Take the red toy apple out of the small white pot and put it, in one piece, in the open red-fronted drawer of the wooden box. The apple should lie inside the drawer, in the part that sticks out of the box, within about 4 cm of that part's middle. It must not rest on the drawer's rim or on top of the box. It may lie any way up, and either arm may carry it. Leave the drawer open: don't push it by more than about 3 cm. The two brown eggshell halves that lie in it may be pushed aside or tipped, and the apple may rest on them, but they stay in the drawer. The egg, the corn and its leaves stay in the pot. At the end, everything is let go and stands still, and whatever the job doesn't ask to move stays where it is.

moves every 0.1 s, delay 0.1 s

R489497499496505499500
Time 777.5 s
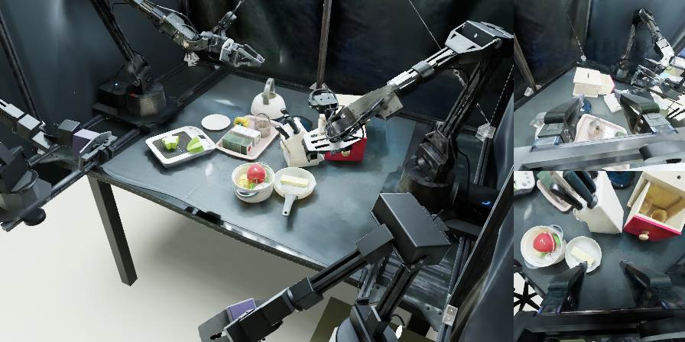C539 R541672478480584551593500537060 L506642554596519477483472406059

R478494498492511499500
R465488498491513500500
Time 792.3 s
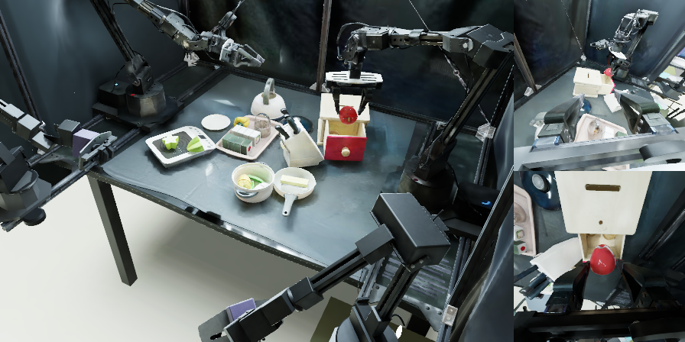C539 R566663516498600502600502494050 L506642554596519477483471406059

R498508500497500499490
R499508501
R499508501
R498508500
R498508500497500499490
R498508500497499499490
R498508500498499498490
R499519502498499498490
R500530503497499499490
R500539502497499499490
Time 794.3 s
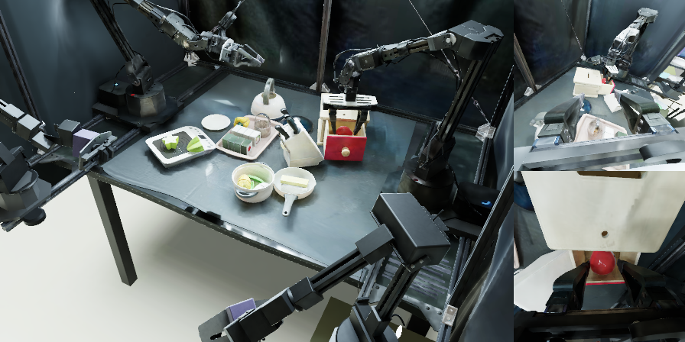C539 R566682517498600502600502496050 L506642554596519477483471406059

R501516497497500498490
R501515498497500498490
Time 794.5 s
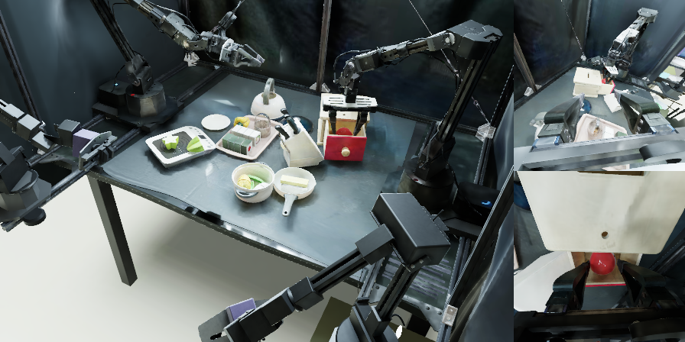C539 R566684517498600502600502496050 L506642554596519477483471406059

R501514497497500499490
R501512497497500499490
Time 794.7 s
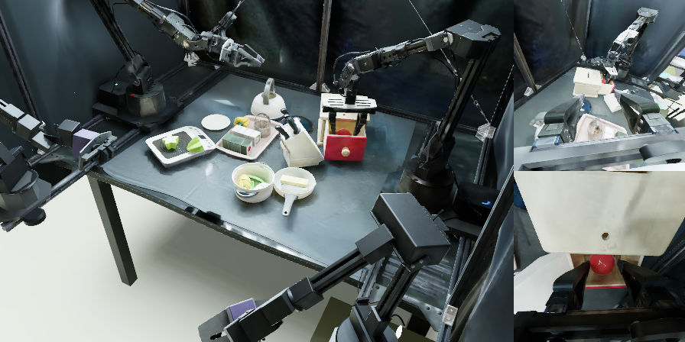C539 R566684517498600502600502496050 L506642554596519477483471406059

R501511497497500498490
R501510497497500498490
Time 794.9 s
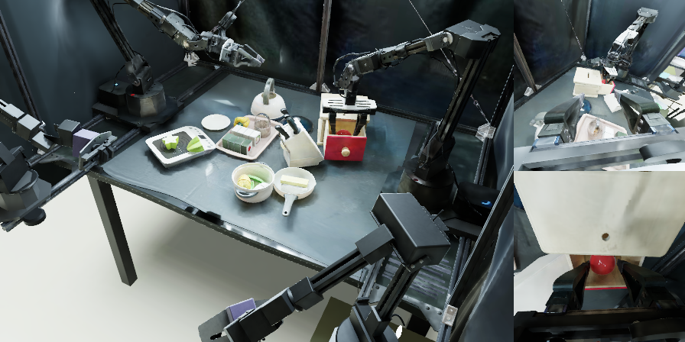C539 R566685517498600502600502496050 L506642554596519477483471406059

R501509497497500498490
R501509498497500499490
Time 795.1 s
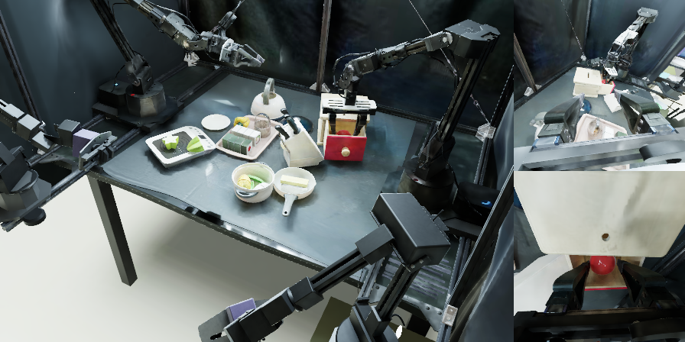C539 R566685517498600502600502496050 L506642554596519477483471406059

R501509498497500499490
R501509497497500498490
R501509497497500498490
R501509497497500498490
R501508497497500499490
R501508497497500499490
R501508497497500498490
R501508497497500498490
R501508497497500499490
R501508498497500499490
R500508497497500499490
R501508498
R501508498
R501508498
R500508498
R500508498
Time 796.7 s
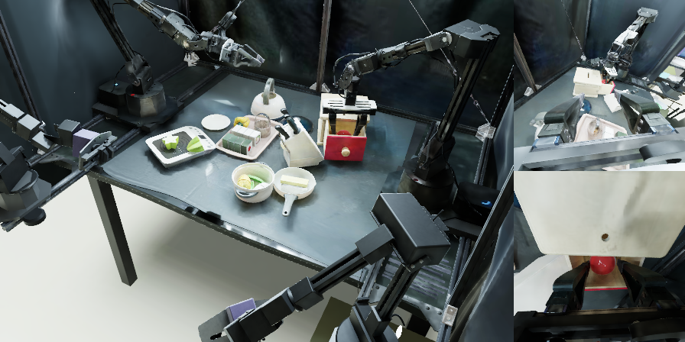C539 R566686517499600501600501496050 L506642554596519477483471406059

R500506498
R500505499
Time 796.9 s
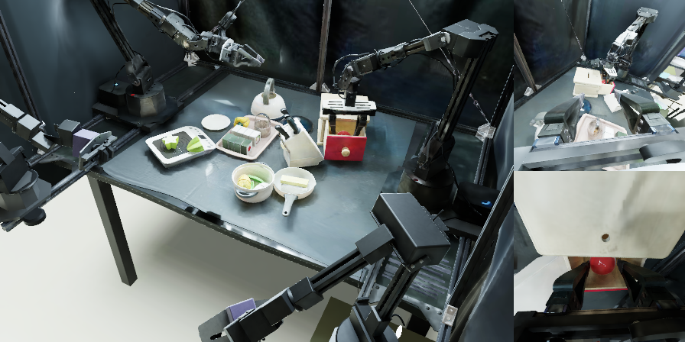C539 R566686517499600501600501496050 L506642554596519477483471406059

R500505498
R500505498
R500505498499500499514
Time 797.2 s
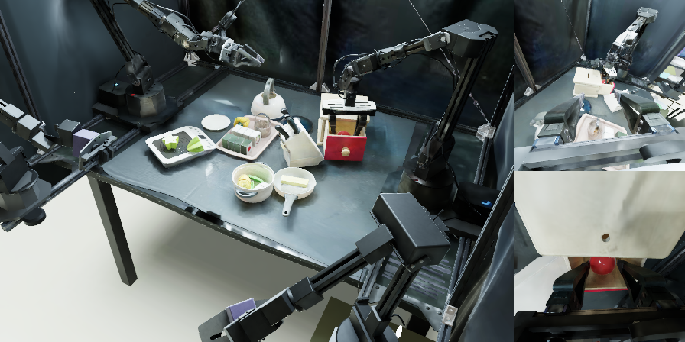C539 R566686517499600501600501496050 L506642554596519477483471406059

R500505498499500499506
R501505498
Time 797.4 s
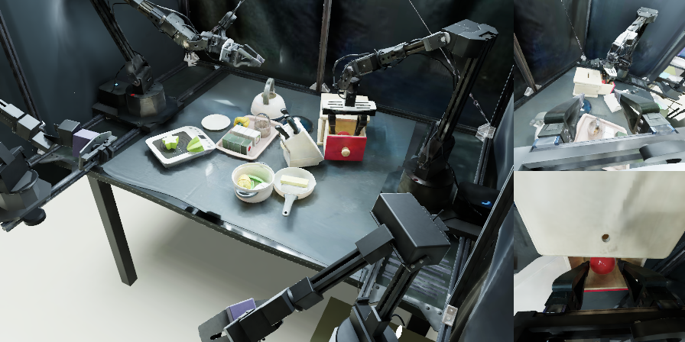C539 R566686517499600501600501496056 L506642554596519477483471406059

R500505498
R500505498
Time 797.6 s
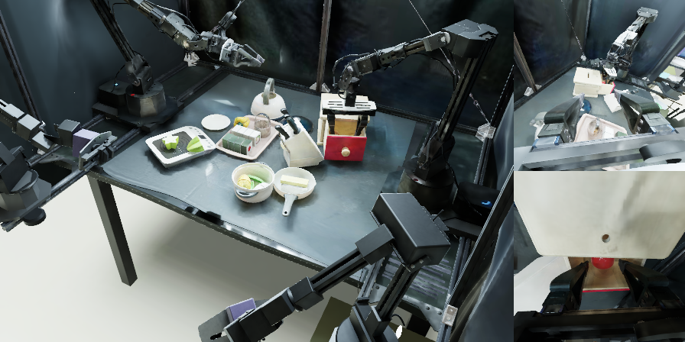C539 R566686517499600501600501496056 L506642554596519477483471406059

R501505498
R501505498
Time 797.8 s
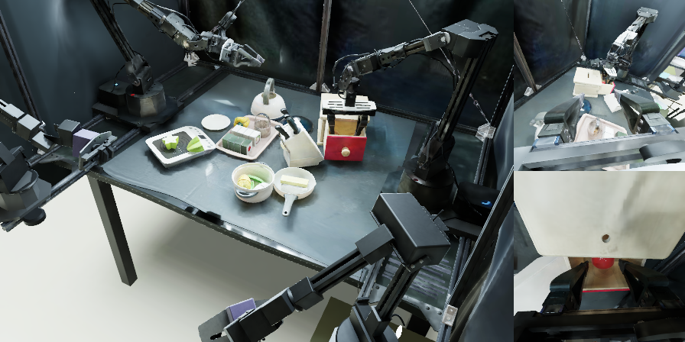C539 R566686517499600501600501496056 L506642554596519477483471406059

R501505498
R501496498
R501487498
R499466500
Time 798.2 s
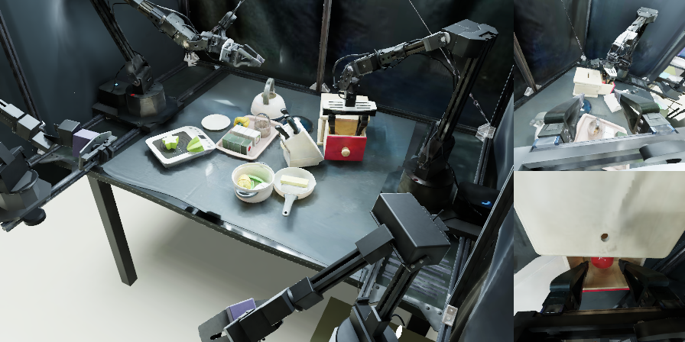C539 R567685516500600499600500496056 L506642554596519477483471406059

R497447502
R497437503
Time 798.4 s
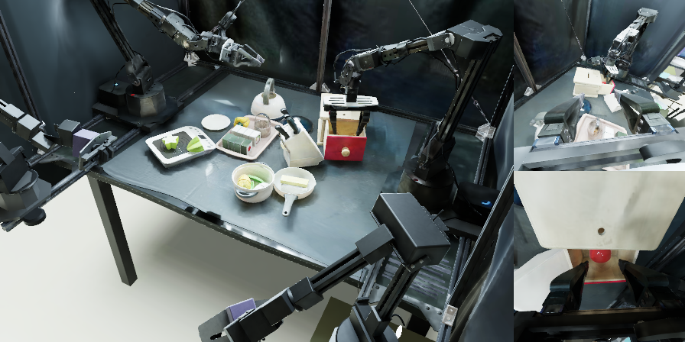C539 R567680516500600499600500496056 L506642554596519477483471406059

R497436502
R497458502
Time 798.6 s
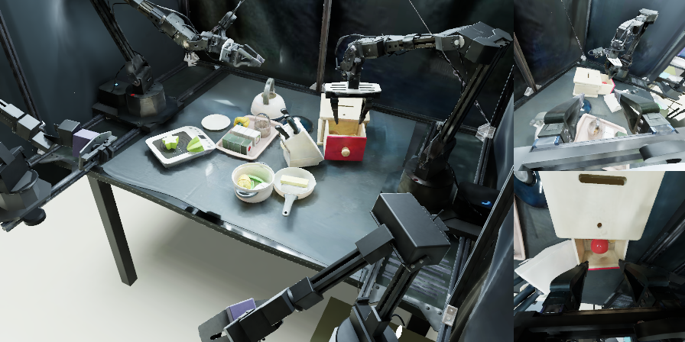C539 R567666516500600499600499496056 L506642554596519477483471406059

R497479502
R496492502
